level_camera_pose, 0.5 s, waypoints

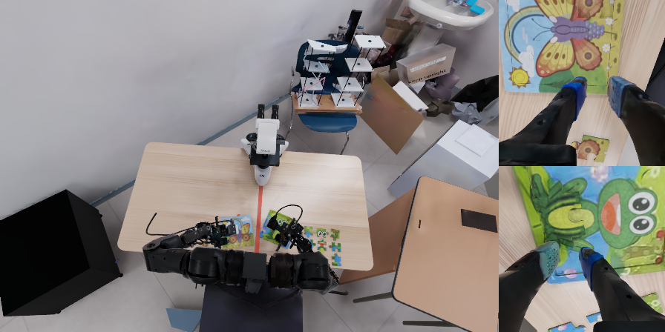R 153 1281 293, -16 98 12, 52 -2 85, 21. L -91 1245 274, 41 91 6, 16 -1 -99, 19. Camera 1319, 1 89 46, 100 -1 0
R538820323484598512552498585021 L477811318541591506516499401019

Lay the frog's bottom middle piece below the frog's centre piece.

R527824327482598508536498593021 L477811318541591506516500401020
